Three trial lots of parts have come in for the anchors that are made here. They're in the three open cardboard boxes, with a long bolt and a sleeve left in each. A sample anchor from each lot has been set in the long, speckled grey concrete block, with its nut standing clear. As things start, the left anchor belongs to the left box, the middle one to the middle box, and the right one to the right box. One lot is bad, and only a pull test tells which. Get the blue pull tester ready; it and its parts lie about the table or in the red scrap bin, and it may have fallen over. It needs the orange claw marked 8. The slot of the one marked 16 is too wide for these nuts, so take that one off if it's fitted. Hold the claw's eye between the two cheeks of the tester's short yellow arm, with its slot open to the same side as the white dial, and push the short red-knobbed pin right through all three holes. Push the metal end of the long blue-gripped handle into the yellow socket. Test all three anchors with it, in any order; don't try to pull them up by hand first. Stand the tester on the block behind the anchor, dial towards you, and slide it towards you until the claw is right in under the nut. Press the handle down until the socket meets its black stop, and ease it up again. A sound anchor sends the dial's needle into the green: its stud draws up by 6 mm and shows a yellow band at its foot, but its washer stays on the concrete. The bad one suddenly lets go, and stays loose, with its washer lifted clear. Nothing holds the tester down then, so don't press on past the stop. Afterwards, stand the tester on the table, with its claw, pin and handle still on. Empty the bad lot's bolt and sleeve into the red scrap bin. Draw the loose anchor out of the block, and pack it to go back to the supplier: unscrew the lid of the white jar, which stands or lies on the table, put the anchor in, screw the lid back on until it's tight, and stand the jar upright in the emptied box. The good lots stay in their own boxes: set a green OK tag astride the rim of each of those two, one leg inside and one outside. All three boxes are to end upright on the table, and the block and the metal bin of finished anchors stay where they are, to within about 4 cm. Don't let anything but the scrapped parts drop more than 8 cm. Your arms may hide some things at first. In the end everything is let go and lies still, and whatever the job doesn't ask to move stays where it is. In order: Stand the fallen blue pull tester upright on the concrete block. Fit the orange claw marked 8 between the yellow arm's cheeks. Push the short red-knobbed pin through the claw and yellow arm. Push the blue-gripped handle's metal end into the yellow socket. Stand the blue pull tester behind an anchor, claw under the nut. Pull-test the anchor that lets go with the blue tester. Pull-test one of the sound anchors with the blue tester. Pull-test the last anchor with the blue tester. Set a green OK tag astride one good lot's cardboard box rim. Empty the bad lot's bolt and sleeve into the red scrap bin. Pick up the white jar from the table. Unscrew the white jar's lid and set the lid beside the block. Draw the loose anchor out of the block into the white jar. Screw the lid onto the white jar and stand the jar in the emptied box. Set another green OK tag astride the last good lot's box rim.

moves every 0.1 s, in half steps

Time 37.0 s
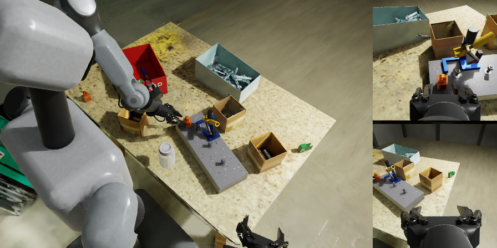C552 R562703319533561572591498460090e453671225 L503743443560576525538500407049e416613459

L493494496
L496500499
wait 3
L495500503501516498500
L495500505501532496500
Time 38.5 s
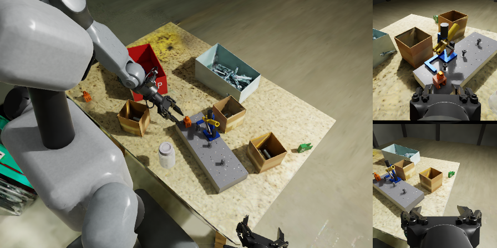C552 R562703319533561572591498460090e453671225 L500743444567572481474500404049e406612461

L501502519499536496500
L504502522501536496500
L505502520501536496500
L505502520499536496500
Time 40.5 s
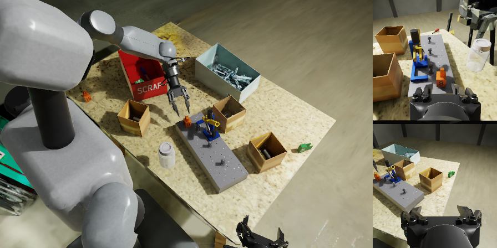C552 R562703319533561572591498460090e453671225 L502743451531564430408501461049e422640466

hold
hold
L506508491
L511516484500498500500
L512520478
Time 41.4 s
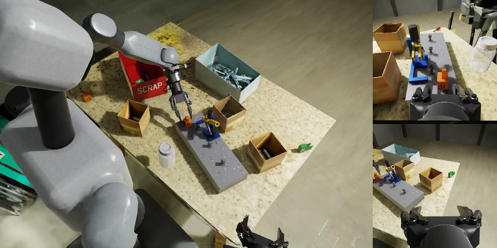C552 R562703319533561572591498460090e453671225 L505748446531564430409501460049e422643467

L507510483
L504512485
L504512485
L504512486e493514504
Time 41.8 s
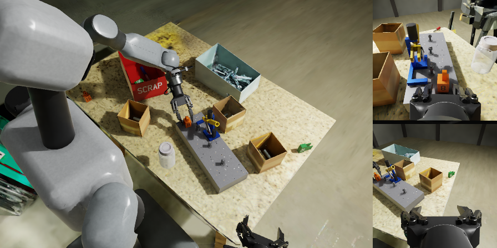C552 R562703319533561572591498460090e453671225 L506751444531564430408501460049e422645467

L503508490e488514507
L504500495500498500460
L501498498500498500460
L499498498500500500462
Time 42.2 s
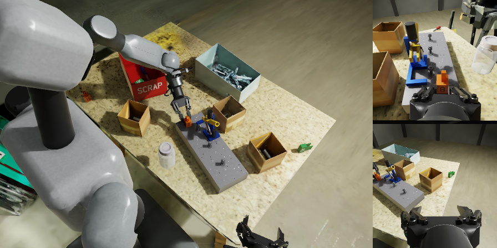C552 R562703319533561572591498460090e453671225 L507751443532564430409500459027e421646467

L500500500500500500474
L500500500500500500474
L500500500500500500474
L500488500
L500476500
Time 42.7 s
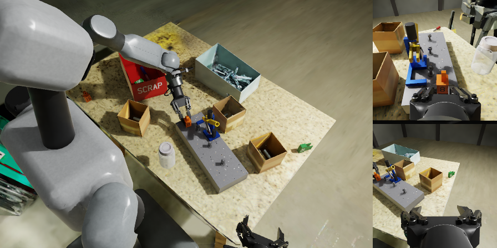C552 R562703319533561572591498460090e453671225 L507750443531564430409500459027e421645467

L502468501
L502466501
L501478498
L501490498e488502505
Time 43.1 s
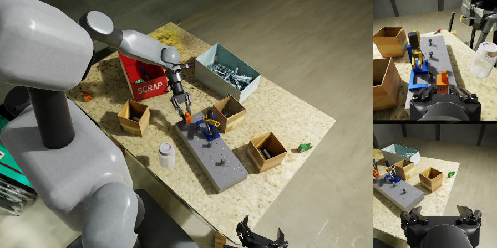C552 R562703319533561572591498460090e453671225 L507745443532564430409500459027e419642468

Le491508504
hold
hold
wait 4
L535500509500494500490e516514496
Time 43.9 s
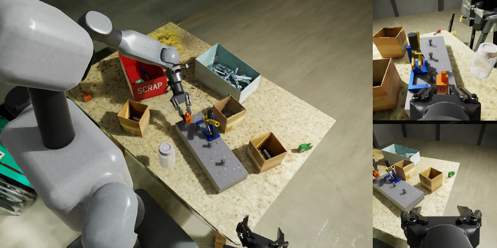C552 R562703319533561572591498460090e453671225 L508745443532564430409500458027e419644468

L598500527501482498490e545540487
L617498528501480496490e552546485
L564496515501488498490e527526491
L516498509
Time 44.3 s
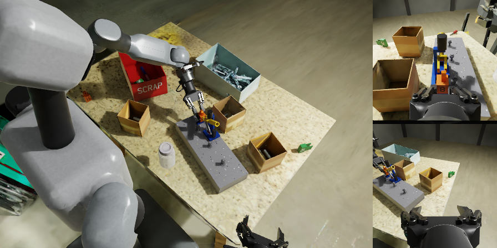C552 R562703319533561572591498460090e453671225 L523745446539564434414501450027e425650466

L503498505
L503498503
hold
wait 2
R502504501498500501500e505492497
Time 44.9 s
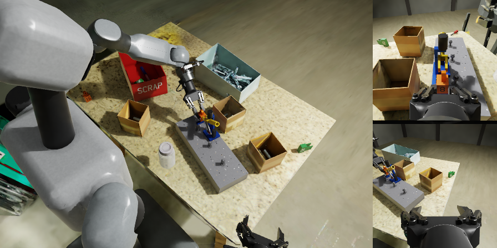C552 R562703320533561572591498460090e454670224 L523745447539564434414501449027e425650466

R509520505491500502500e523468492
R516540509482498504500e547436486
R515562514475494508500e572410486
R511584520470492511500e595398493
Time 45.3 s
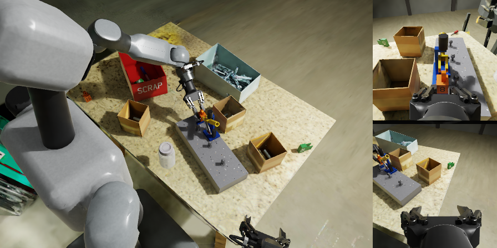C552 R566712322531570564592495461090e464658223 L523745447539564434414501449027e425650466

R504604522468492512500e611396503
R491618525467490514500e622406517
R477628525469488514500e625424528
R465626522473490515500e617444536
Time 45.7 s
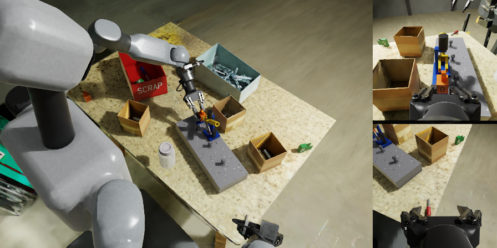C552 R565735326522585549594495466090e486641226 L523745447539564434414501449027e425650466

R457616513477492517500e602464536
R459592507484494512500e577480531
R472560503490496508500e546492521
R485526500495498505500e520498510
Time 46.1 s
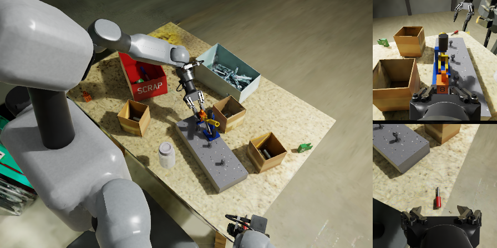C552 R558750328514590541595498470090e499637231 L523745447539564434414501449027e425650466

R496508499
hold
R503500497
R502500499
R502500499
R503500497
R502500499
R502500499
R502500499
R502500499
R503500497
R502502499
hold
R505512504500500500460
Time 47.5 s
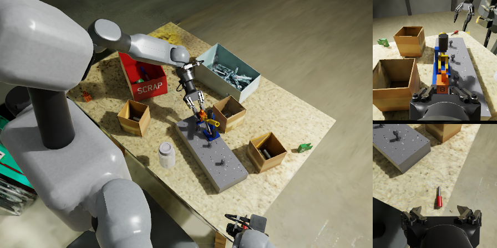C552 R558751328514590540595498470084e501637231 L523745447539564434414501449027e425650466

R507522506500500500460
R506528510500500500460
R504526509500500500468
R501526511499500502479e529498516
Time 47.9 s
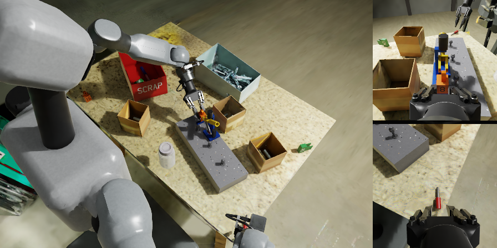C552 R560756330515590540595498470034e505639233 L523745447539564434414501449027e425650466

R501528511499500502490e531498517
R502524507
R502524509
R504526509
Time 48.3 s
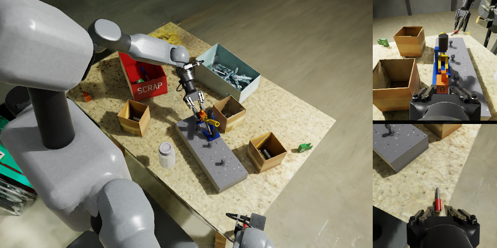C552 R561760332514590540595498470028e509639235 L523745447539564434414501449027e425650466

R500522508
R499512504500500500472
R500506500500500500472
R498504499500500500483
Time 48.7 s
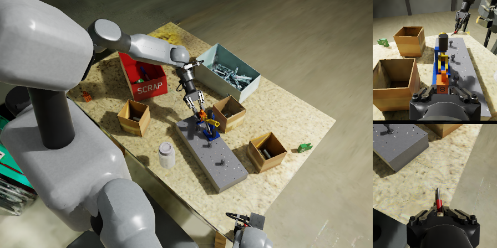C552 R561762333515590540595498470015e511641236 L523745447539564434414501449027e425650466

R498502499500500500486
R499502498499500502486
R499502498499500502486
R495492503
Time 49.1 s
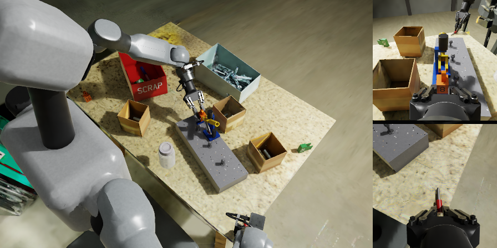C552 R561762333514591540595498470015e511641236 L523745447539564434414501449027e425650466

R494482509
R491474516
R492470521e498484501
R493470519e498482501
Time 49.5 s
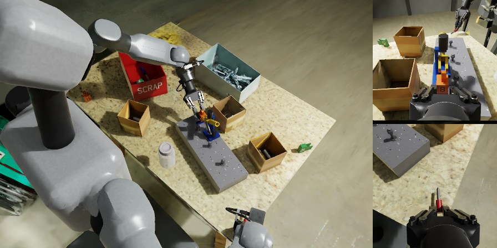C552 R560757336514591540595499470015e510639236 L523745447539564434414501449027e425650466

R488474513
R488474513
R489472516
R493470519
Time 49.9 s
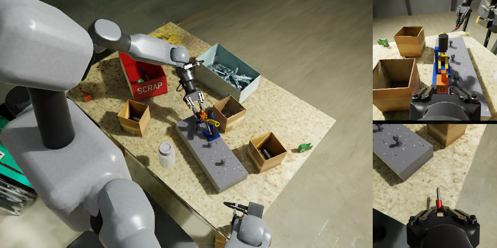C552 R558753338514591539595499470015e509638235 L523745447539564434414501449027e425650466

R493470519e499482504
R493470519e500478506
R488476513
R488476513
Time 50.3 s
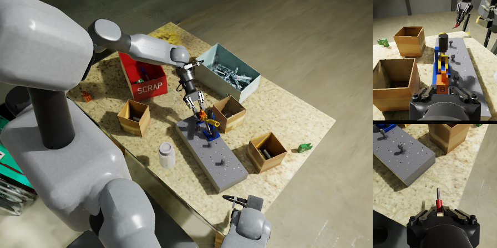C552 R557747341514591540595499470015e509635236 L523745447539564434414501449027e425650466

R489474516
R495482511e499484504
R498490506e501484504
R494500498
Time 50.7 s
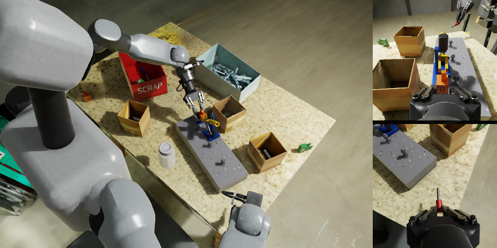C552 R556744342514591540595498470015e509634236 L523745447539564434414501449027e425650466

R496500501
R496500501
R496500501
R496500501
R495500503
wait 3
R491500516506500502490e504504501
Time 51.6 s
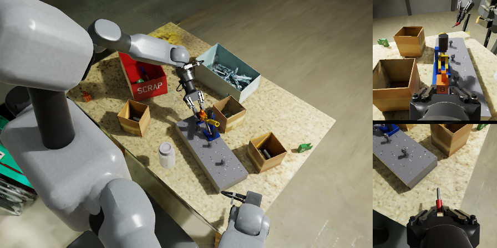C552 R556744343514590541595499470015e510634237 L523745447539564434414501449027e425650466

R475502555516500509490e519516507
R446502606528498518490e541534517
R422496651541498526490e559552528
R406484680551502533490e571570538
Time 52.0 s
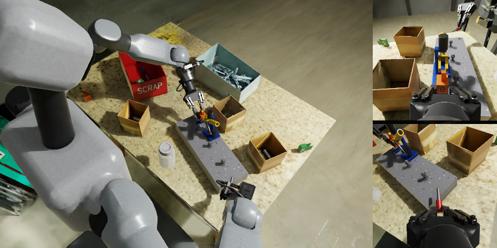C552 R544742367503578562594519472015e518642241 L523745447539564434414501449027e425650466

R394470691555508542490e576584550
R393458689555514550490e577596560
R400452678552520553490e572606571
R413452661544526558490e561612579
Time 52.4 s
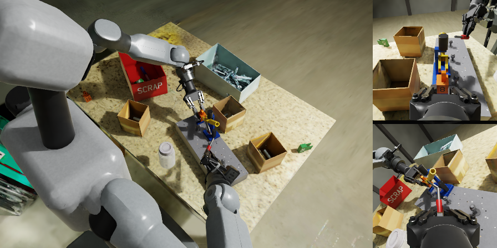C552 R526732404492546588575561475015e531660252 L523745447539564434414501449027e425650466

R422464636535530561490e548614582
R434482613527532561490e535612584
R440500591517530559490e523604583
R443518572509526552490e513594576
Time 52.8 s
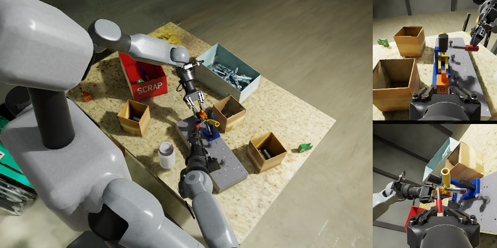C552 R516729424500528596536589474015e538680267 L523745447539564434414501449027e425650466

R450524553503520542490e503578565
R459526537499514533490e499558549
R476518520499508518490e498534531
R489510509498502506490e500514515
